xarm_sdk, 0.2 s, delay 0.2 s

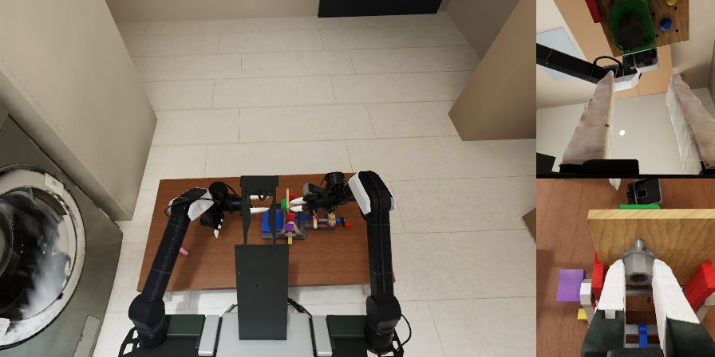R 385 -105 461, 3 94 -35, 100 -3 0, 20. L 391 2 471, -2 -100 7, 97 -1 25, 41. Camera -175 -26 1455, 57 1 -82, 0 -100 -2
right.set_servo_cartesian([384.6, -105.3, 461.0, 179.6, -69.8, 88.7])
right.set_gripper_position(167)
left.set_servo_cartesian([391.4, 2.3, 470.8, 74.8, 74.8, -16.1])
left.set_gripper_position(346)

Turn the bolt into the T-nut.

right.set_servo_cartesian([384.6, -105.4, 461.0, 179.5, -69.9, 88.8])
right.set_gripper_position(0)
left.set_servo_cartesian([386.8, -18.2, 450.7, 74.6, 74.5, -16.9])
left.set_gripper_position(354)
